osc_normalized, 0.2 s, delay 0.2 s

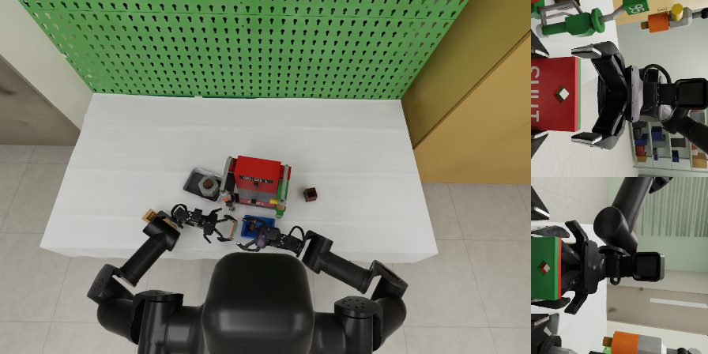R 307 90 218, 21 97 -11, 98 -20 6, 82. L 316 114 182, -18 -96 -22, -98 20 -7, 64. Camera 70 -6 1249, 42 0 -91, 5 -100 2

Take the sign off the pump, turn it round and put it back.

[0.006, 0.030, 0.000, 0.000, 0.000, 0.000, -0.57, 0.000, 0.000, 0.000, 0.000, 0.000, 0.000, 0.55]
